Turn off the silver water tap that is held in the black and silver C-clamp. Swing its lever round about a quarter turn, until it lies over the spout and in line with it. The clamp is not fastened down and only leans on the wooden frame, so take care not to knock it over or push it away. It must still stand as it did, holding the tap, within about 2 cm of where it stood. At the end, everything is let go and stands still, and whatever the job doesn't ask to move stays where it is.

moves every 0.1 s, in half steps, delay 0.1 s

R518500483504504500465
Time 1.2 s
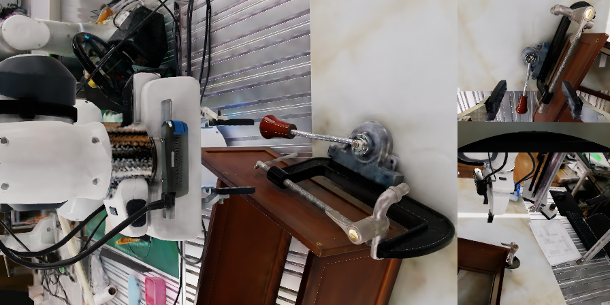C646 R364597238501600502502502400080e251494232

R533500466507508500465
R548502449511510497480
R549504450513510498500
R544504459510508499500
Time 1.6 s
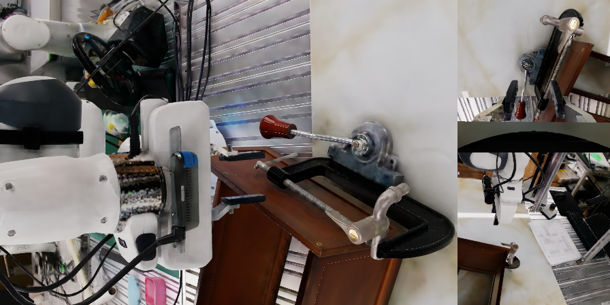C646 R370597230502600507495507400046e256495231

R545506457510508499500
R547508458513508498500
R543508456513508498500
R539514460510508499500
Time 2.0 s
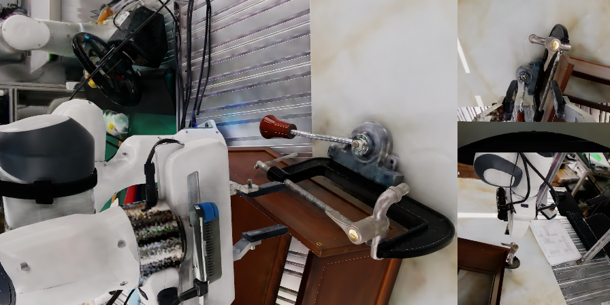C646 R380599220504599515489515402046e265498229

R533516473507506500500
R529516476507506500500
R525512478507504500500
R519508484506502499500
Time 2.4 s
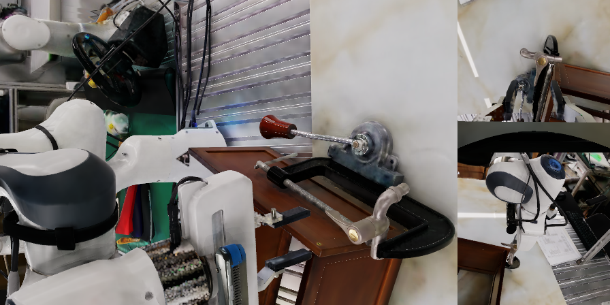C646 R386603214505598520484520404046e272501227

R513508490503502499500
R509510494503504499500
R509512494
R507510493503502499500
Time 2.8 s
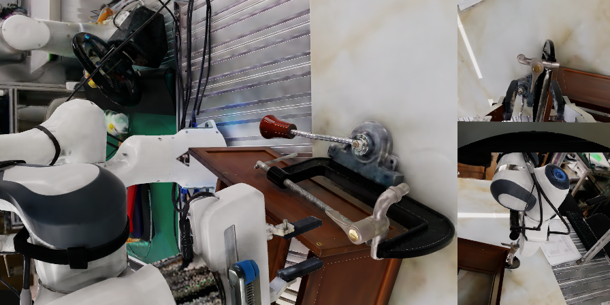C646 R388605212506597522481523404046e275502226

R509510494
R509510494503502499500
R507508497
R504502498
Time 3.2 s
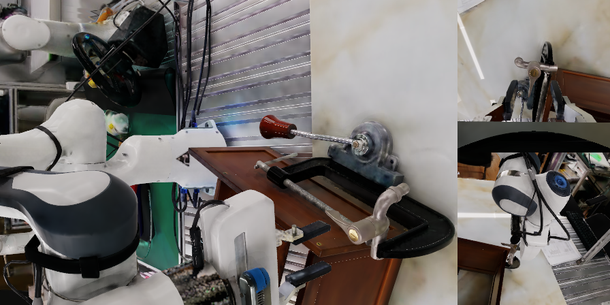C646 R390607210506597523480524405046e277503225

hold
hold
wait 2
R500522504
R500540507
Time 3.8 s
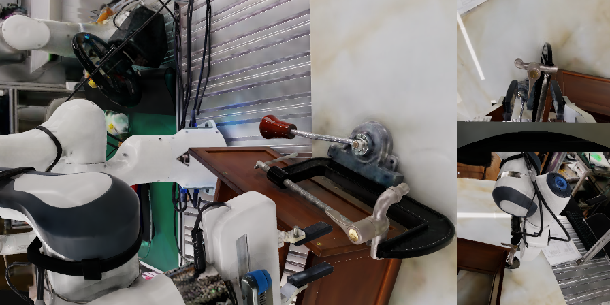C646 R390607210506597524480524405046e278504225

R502550508
R504526505
R502512504
R501512506
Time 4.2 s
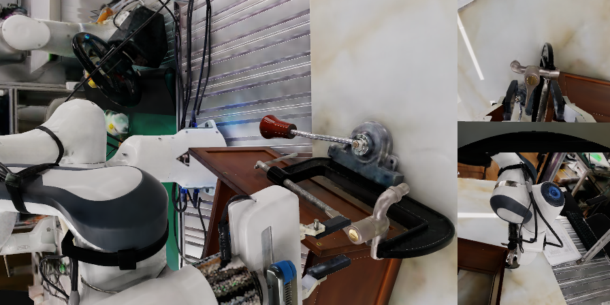C646 R390615211506597524480524405046e281505225

R502522508
R503520507
R502514504
R501512503
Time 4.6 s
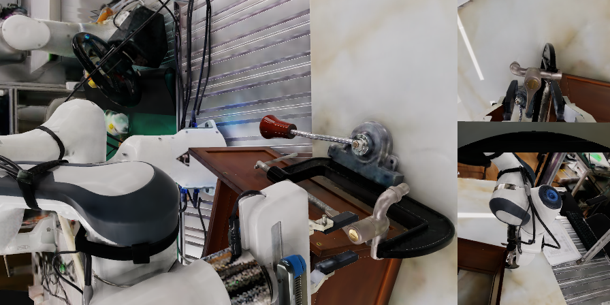C646 R390618213506597524480524405046e282506225

R502514504
R504516505
R503510502
R502504501501500498466
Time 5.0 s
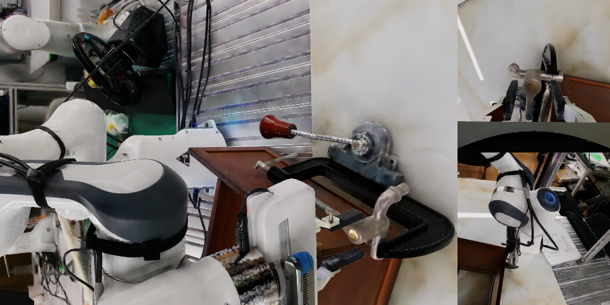C646 R390621213506597524480524405046e283507225

R502500501501500498466
R500500500500500500481
R500500500500500500486
R500500500500500500486
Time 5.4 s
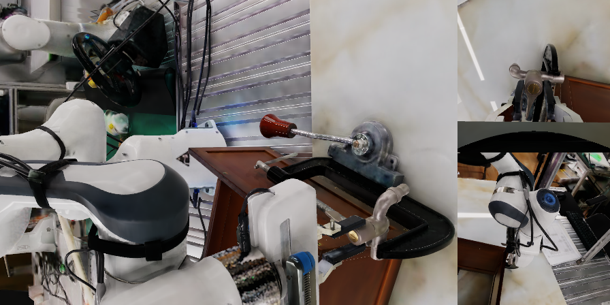C646 R391621213506597524480525405026e283507225

R500500500500500500486
R500500500503530507490
R500500500503560514490
R500500500505580519490
R499500502504592524490
R500500500506596525490
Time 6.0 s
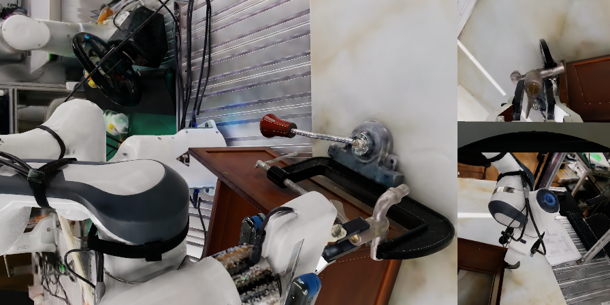C646 R391621213507597524435523427026e283507226

R500500500508598526490
R500500500507590523490
R500500500505582522490
R499500502503564518490
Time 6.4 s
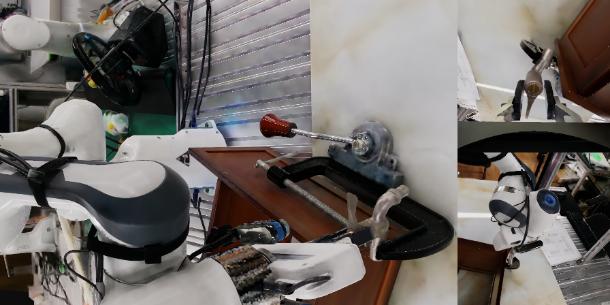C646 R391621213507597524401510489026e284507228

R499500502503546514490
R498500499502524508524
R498500499501508503524
R500500500500504500516
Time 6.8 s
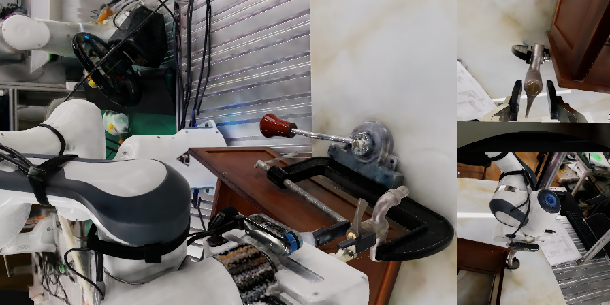C646 R390621213507597524402502518040e284507229

hold
hold
hold
R501468503500500500516
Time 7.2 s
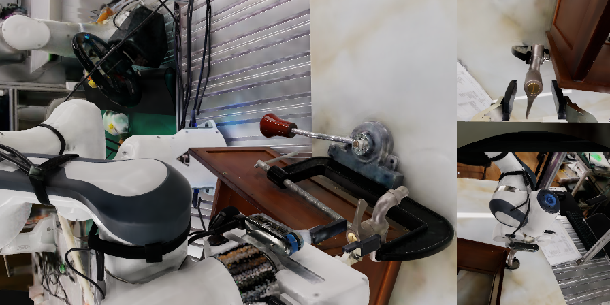C646 R391621213507597524402502519048e284507229

R503438507500500500516
R501408510501500503522
R500402512501500503516
R501446506499500502507
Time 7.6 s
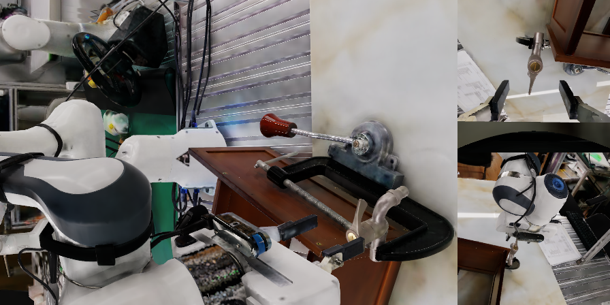C646 R391607215507597524402503519075e280505229

R499488502
R498514496
R501506498
hold
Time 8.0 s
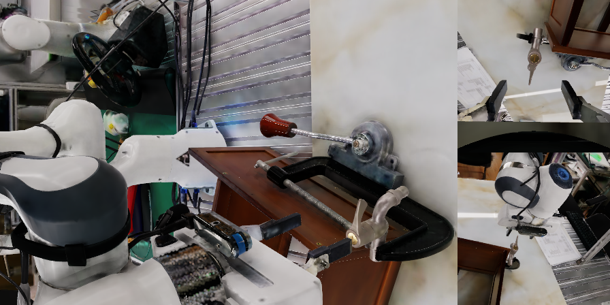C646 R391603215507597524402502519079e278503229

hold
hold
hold
hold
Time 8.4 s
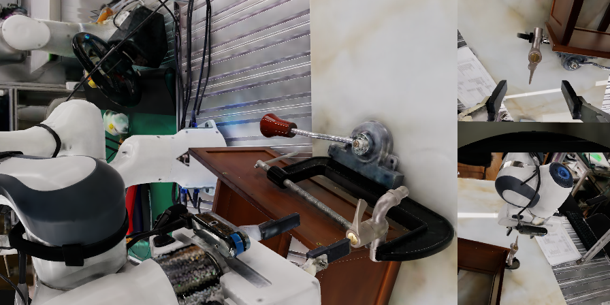C646 R391603215507597524402502519079e278503229

hold
hold
hold
hold
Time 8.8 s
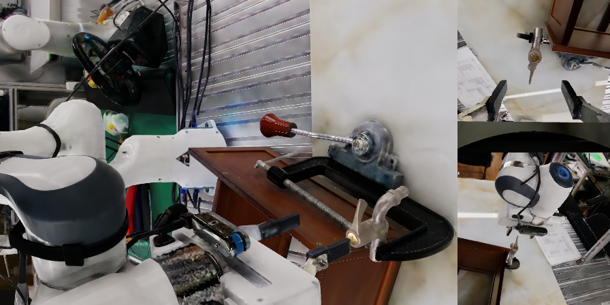C646 R391603216507597524402502519079e278503229

hold
hold
hold
hold
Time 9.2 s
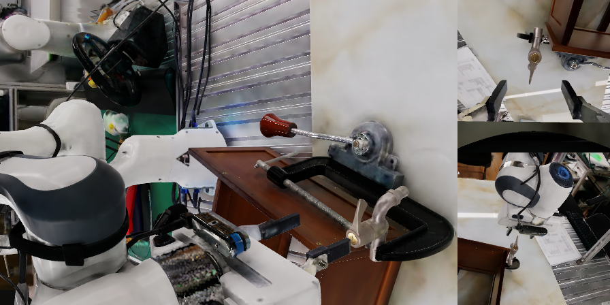C646 R391603216507597524402502519079e278503229

hold
hold
hold
hold
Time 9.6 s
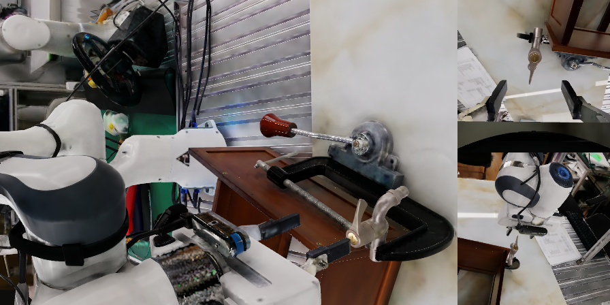C646 R391603216507597524402502519079e278503229

done
